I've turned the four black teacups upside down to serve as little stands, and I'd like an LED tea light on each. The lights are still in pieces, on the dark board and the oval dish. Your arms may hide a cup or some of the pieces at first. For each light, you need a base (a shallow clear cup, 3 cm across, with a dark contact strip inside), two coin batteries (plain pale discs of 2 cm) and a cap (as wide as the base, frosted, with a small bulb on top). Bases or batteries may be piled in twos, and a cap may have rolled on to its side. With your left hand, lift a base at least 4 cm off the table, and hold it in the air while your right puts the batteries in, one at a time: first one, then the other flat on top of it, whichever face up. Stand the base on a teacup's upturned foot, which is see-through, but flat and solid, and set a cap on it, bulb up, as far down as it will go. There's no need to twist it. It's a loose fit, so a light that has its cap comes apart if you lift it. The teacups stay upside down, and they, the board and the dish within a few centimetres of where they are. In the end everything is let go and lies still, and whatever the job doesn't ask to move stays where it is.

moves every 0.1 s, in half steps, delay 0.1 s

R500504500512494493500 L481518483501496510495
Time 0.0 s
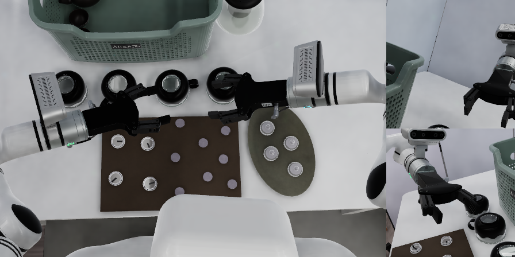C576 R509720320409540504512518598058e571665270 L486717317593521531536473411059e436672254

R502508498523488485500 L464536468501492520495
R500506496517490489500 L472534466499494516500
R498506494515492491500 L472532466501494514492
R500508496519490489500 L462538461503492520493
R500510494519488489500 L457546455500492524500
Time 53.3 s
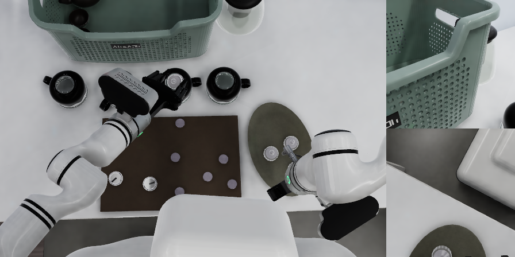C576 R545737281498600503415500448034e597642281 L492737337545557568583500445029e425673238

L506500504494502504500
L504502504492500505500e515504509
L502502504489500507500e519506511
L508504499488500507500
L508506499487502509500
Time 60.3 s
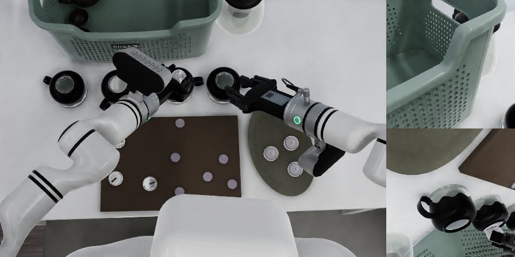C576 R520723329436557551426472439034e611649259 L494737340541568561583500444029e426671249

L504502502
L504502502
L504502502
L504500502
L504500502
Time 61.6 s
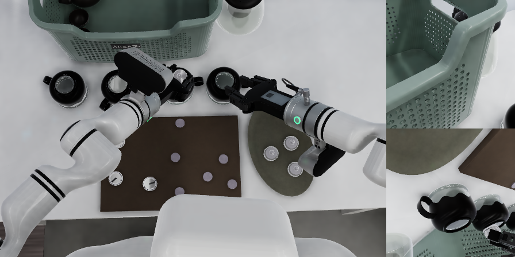C576 R520723329436557551426472439034e611649259 L494738340541568561583500444029e427671250

L500502500494500504500
L500502500494500504500
L500502500494500504500
L498502502494498504500
L496502500494498504500
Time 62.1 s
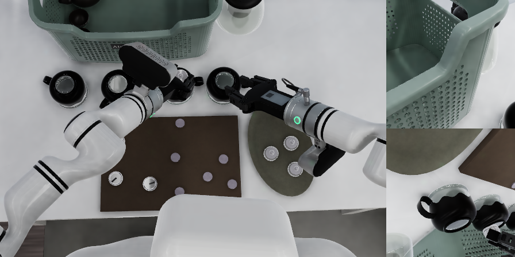C576 R520723329436557551426472439034e611649259 L495738340539572557583500444029e428670253

L498502500496500504500e494488524
L498502498496500504500e492486526
L494502500496502506500
L492502497496500504500
L490502497
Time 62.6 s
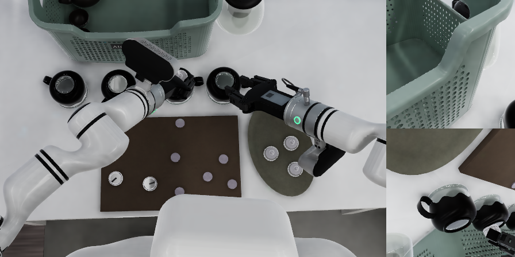C576 R520723329436557551426472439034e611649259 L495738340537575554583500444029e427668257

L490500495
L488500495
L492502495
L492502495
L496500498e491492507
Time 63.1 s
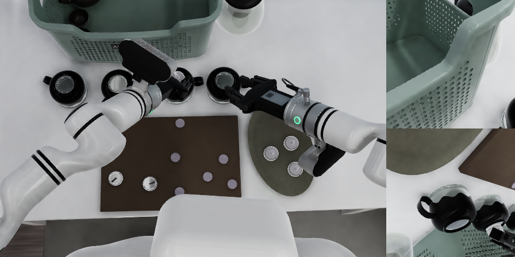C576 R520723329436557551426472439034e611649259 L493738339536576554583500445029e426668257

L496502500e491492507
hold
hold
hold
hold
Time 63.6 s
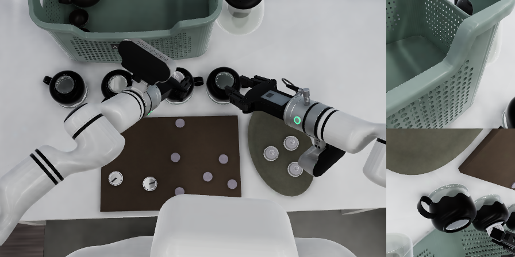C576 R520723329436557551426472439034e611649259 L493738339536576554583500444029e425667258

hold
hold
hold
hold
R496502496489500487500 L500500500500500500514
R493504491480500475500 L500500500500500500512
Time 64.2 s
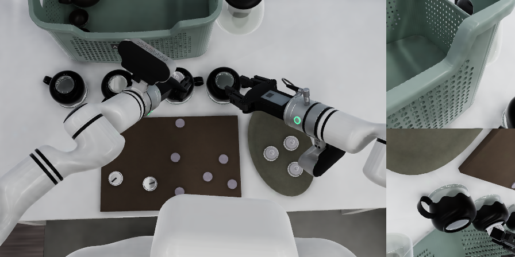C576 R521724328437559550425472440034e610648261 L493738339536576554583500445030e424667258

R482496493480498473500 L493478489500500500508
R487500491478498470500 L487458481
R487500489478498470500 L479462479502502500500
R483496491478498470500 L474476476502504498500
R483498489480498475500 L458494463502510496500
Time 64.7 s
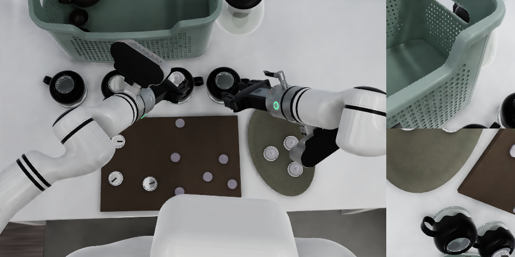C576 R519726326456582536419481445034e602638279 L490732335537576554583500444040e419665255

R482496493483498479500 L449504455506514494500
R489500491485498481500 L443510456504512494500
R485498491485498481500 L447508456505512492500
R487500489485498481500 L445504458509514493500e438448464
R485498487485498483500e440492524 L441508456507512492500e441442476
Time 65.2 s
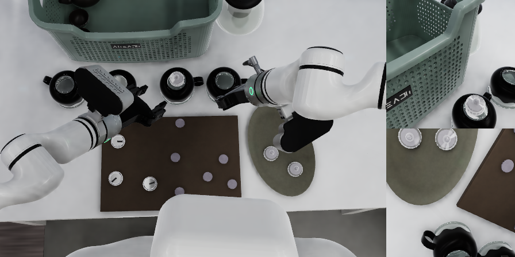C576 R517726324473594522416489447034e587630292 L479733324548571552574499433040e404656247

R485500487483500481500 L441510456507510492500
R485502485483500481500 L441508458509510493500
R483498485483498483500 L440504464508512495500
R485500485483498481500 L442498470510512495500
R485500485483498481500 L448498469512514493500
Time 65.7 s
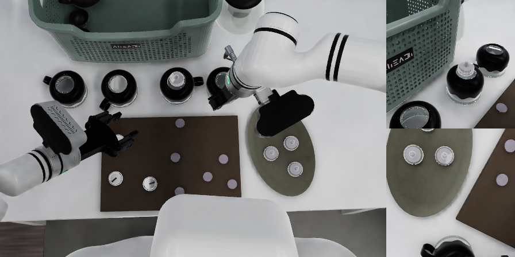C576 R516727322489599510414495449034e573628297 L467736312558565549567497426040e393640249

R481500483485498485500 L456504463510514495500
R487500487491498489500 L473500478508510497500e496508474
R491500491 L485506485506506496500e498520468
R494498496 L485516479506506496500
R496498496 L495512484
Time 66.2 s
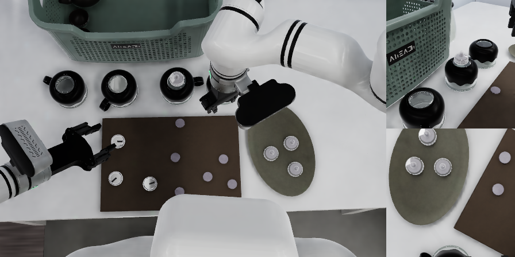C576 R514727320500600500414501448034e559628297 L456737305565558549560501420040e392639248

R496498496 L508512497
R496500498 L516514503
R496500498 L518516505e509524483
L516510505e507522478
L510512499
